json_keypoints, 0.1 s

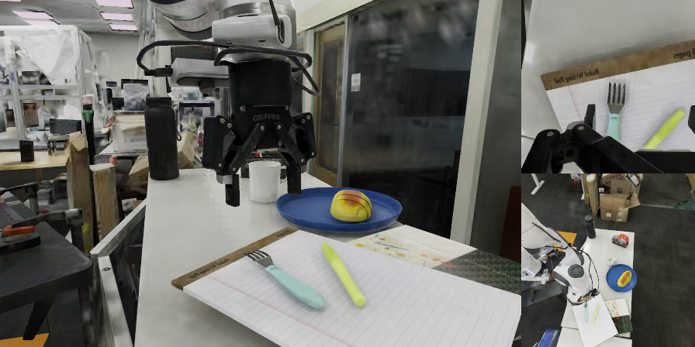R 339 -392 108, -2 -8 -100, 99 -16 -1, 88. Camera 34 -698 238, 68 70 -22, 72 -70 0
{"arm": {"points": [341.4, -382.5, 227.4, 285.7, -383.1, 108.0, 392.7, -400.6, 107.4]}}

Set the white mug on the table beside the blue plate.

{"arm": {"points": [363.5, -346.0, 234.1, 309.7, -358.6, 114.6, 416.7, -373.2, 116.8]}}
